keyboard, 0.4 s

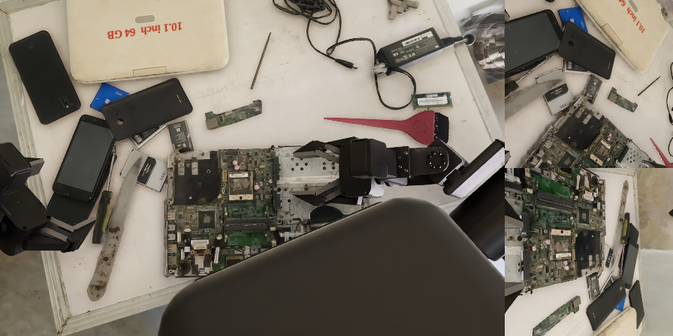R 79 702 129, -82 57 5, 1 -7 100, 54. L -256 641 93, 44 79 43, 70 0 -72, 107. Camera 758, 0 98 19, 100 0 0

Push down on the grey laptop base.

R> a3 f5 s3 q1 x1 L> d33 f3 w6 k2 e14 j3 x49
